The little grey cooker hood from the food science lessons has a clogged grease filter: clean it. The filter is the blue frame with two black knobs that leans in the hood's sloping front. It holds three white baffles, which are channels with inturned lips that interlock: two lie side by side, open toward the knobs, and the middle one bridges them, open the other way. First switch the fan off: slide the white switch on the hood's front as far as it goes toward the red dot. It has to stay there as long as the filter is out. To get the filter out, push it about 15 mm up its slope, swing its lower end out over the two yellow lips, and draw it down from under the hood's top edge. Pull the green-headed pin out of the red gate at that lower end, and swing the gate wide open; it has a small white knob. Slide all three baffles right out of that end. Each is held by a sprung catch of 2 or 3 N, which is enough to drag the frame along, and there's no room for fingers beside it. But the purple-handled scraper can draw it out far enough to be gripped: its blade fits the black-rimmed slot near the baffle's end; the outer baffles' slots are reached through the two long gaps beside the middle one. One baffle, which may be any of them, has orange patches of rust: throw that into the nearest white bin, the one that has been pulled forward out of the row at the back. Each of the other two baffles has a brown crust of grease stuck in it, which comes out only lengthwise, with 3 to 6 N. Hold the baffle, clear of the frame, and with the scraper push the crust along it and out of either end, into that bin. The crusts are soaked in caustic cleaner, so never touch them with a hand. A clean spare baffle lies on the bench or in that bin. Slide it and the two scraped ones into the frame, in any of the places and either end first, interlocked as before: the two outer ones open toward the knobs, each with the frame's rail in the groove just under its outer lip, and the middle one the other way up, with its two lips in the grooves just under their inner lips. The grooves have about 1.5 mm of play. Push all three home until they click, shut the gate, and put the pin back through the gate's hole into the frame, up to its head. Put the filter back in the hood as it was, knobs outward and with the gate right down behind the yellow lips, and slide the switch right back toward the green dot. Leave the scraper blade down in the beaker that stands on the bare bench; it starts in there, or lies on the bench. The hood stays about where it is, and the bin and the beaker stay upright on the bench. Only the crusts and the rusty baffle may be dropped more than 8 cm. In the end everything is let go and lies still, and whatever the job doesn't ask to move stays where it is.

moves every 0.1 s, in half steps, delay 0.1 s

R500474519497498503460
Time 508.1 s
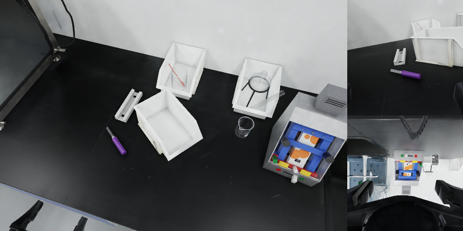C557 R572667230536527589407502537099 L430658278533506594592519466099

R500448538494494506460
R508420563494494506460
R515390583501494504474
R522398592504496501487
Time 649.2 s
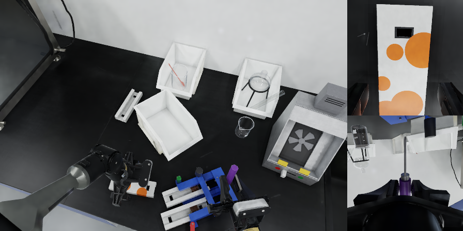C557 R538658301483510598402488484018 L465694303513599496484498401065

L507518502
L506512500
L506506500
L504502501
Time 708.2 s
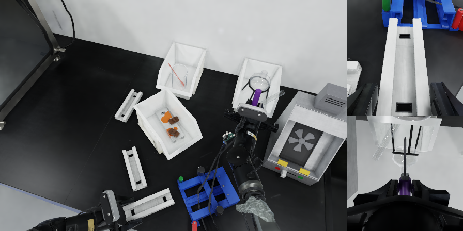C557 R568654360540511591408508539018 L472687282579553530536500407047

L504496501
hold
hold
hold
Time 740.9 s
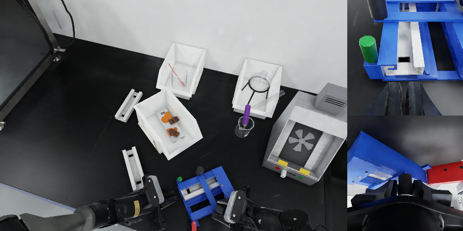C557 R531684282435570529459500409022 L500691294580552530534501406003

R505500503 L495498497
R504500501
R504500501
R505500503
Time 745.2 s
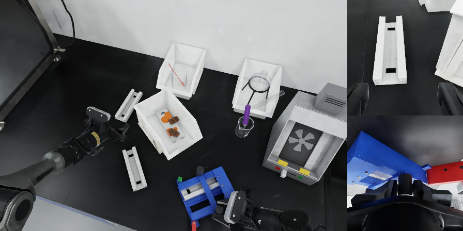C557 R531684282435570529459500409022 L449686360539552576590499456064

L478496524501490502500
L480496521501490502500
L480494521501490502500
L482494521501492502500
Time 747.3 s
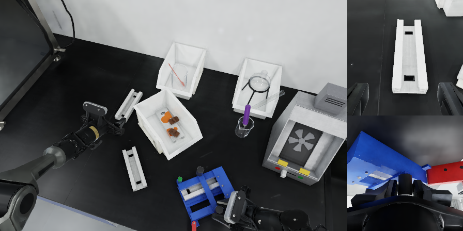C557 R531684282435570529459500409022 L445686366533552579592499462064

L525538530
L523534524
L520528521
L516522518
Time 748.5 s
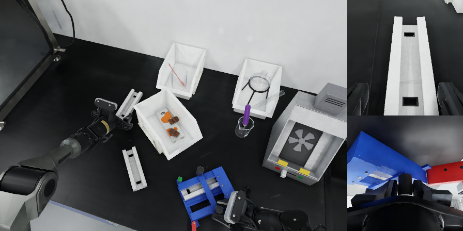C557 R531684282435570529459500409022 L449695376533553579592500462064

L508502499
L508502499
L508502499
L506502500
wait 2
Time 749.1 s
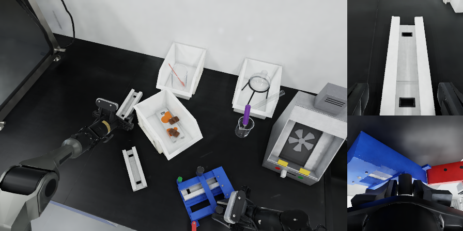C557 R531684282435570529459500409022 L450696376533553578592500461064

hold
hold
L500498500500500500460
L500500500500500500460
L500500500500500500460
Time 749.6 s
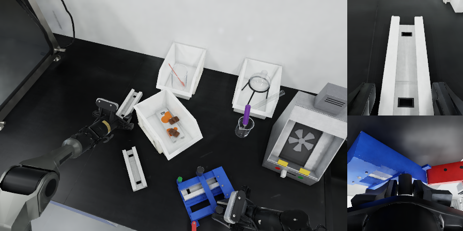C557 R531684282435570529459500409022 L450696376533553578592499462048

L500500500500500500460
L500500500500500500460
L500500500500500500460
L485478482
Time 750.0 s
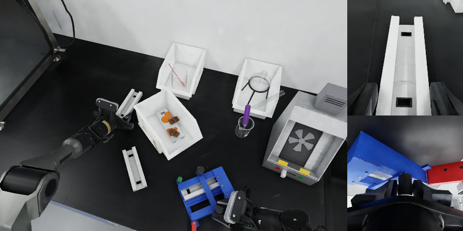C557 R531684282435570529459500409022 L450696376533553578592499462047

L472454465
L461444446501502502490
L455438439503504501490
L458448442503506501490
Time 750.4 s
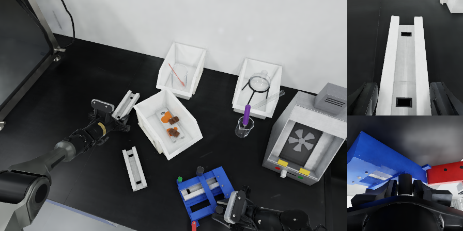C557 R531684282435570529459500409022 L447690370533554578592499462047

L466460435503508501490
L472468427503510501490
L473474420503510501490
L477480417502510499490
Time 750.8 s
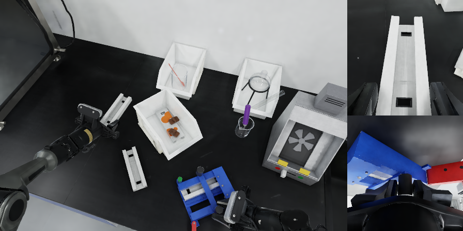C557 R531684282435570529459500409022 L441683359535554577591500459047

L478486415500512500490
L480492414500512500490
L486498412498512501490
L489502411497510499490
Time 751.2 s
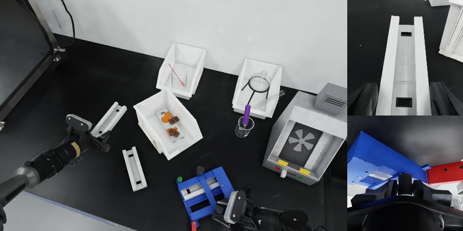C557 R531684282435570529459500409022 L437679346538553576589501454047

L491506410496510499490
L501514409495512497490
L511520408494512496490
L518524410494514496490
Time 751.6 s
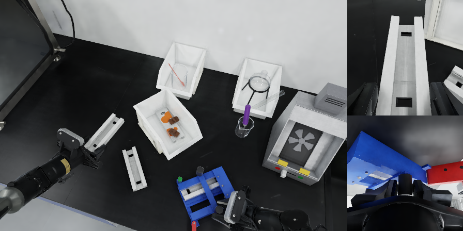C557 R531684282435570529459500409022 L436677332542553574586502449047

L534526419494516496490
L549528425494520496490
L557532430494522496490
L566532434494524494490
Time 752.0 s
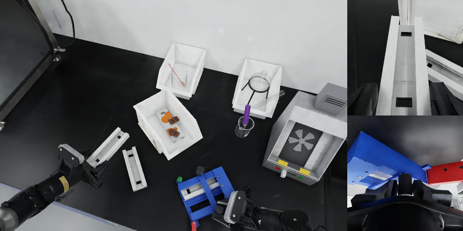C557 R531684282435570529459500409022 L443678317551552569580500441047

L572532438494524494490
L575532439494522494490
L572532438492522496490
L567532436492522496490
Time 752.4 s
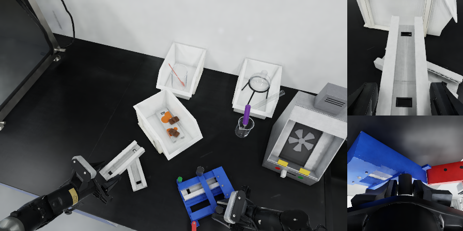C557 R531684282435570529459500409022 L454680308560551561571499430047

L565532434492522496490
L561534429494524496490
L557534424495524497490
L554532423495524497490
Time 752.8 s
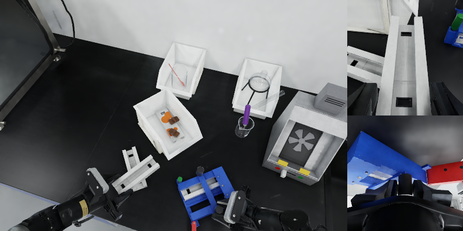C557 R531684282435570529459500409022 L463682299567551553563499422047

L549534420494524500490
L544532418494524500490
L541532415496524499490
L535534415496522501490
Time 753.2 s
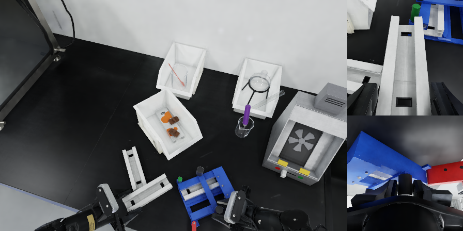C557 R531684282435570529459500409022 L472684285575551542550499413047

L527532422496520501490
L518530435496518501490
L513526445496514501490
L510524453496512501490
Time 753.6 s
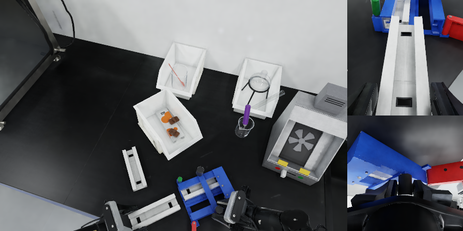C557 R531684282435570529459500409022 L476686275579551535540500408047

L511530469494508502490
L511532482494506502490
L511534488494504502490
L509536491
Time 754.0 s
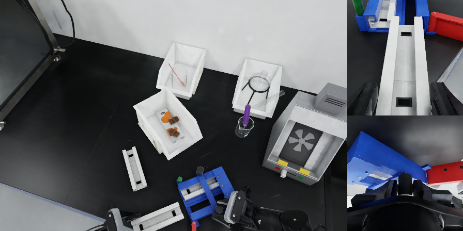C557 R531684282435570529459500409022 L478688272580551532537501407047

L510534492
L511534494
L511530494
L507524496
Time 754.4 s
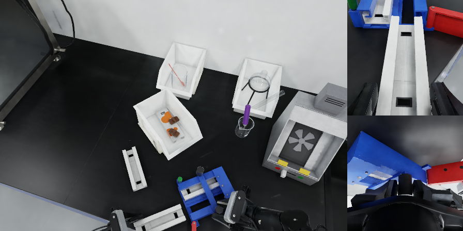C557 R531684282435570529459500409022 L480691271579552531537500407047

L505518496
L503516497
L503516495
L501518496
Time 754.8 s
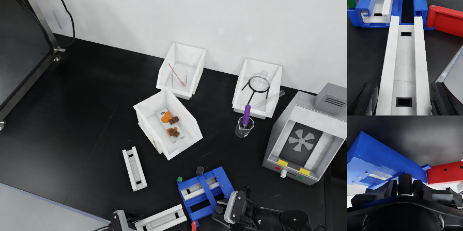C557 R531684282435570529459500409022 L480691271579552532537500407047

L501518496
L501512496
L499506498
L499504498
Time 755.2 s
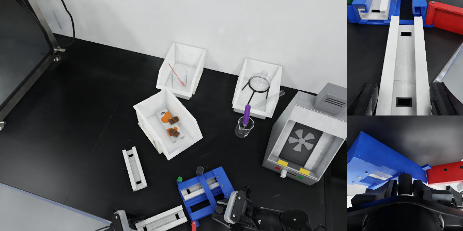C557 R531684282435570529459500409022 L480693271579553530536499407047

hold
hold
hold
hold
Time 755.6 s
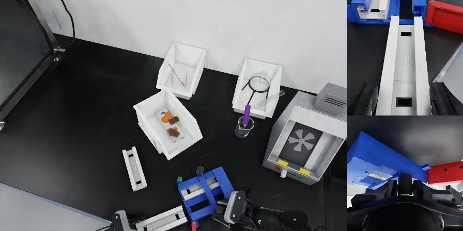C557 R531684282435570529459500409022 L481693271580553530536499407047

L504500501
L509500503
L512498504
L515498508
L515500508
L515502506
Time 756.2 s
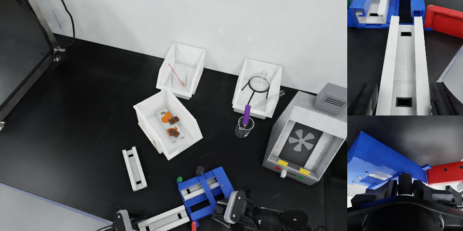C557 R531684282435570529459500409022 L483693271580552530535499406047

L508502504
L503502503
L501502502
hold
